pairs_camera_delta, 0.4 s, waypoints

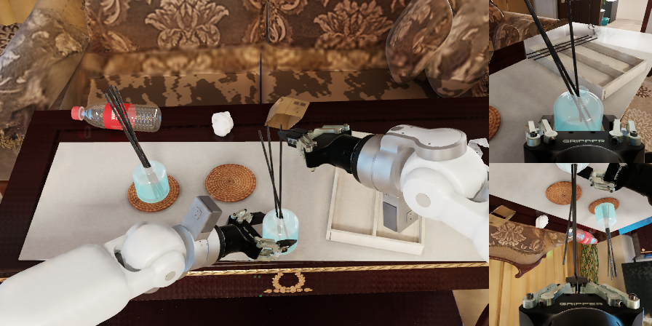R 63 -47 893, -60 -23 76, -77 42 -48, 2. L 72 127 1052, 72 -4 69, 58 58 -57, 68. Camera 886, -2 -69 -72

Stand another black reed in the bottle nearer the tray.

R: position x=+1 y=+16 z=+15 rotation rx=-0.7 ry=+0.3 rz=+0.1 grip=-2 | L: position x=-1 y=+3 z=+1 rotation rx=-0.3 ry=-0.2 rz=+0.2 grip=-10
